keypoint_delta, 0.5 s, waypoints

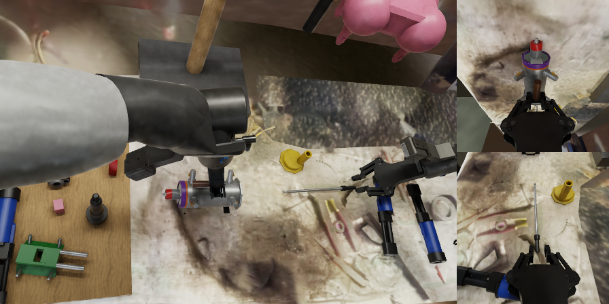R 518 683 329, -69 72 -9, -14 -1 99, 22. L 157 621 261, 27 96 3, -12 0 99, 18. Camera 707, 25 85 46, 96 -28 0

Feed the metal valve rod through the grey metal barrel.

R492511497498498504500499495 L500499500502500481498500517
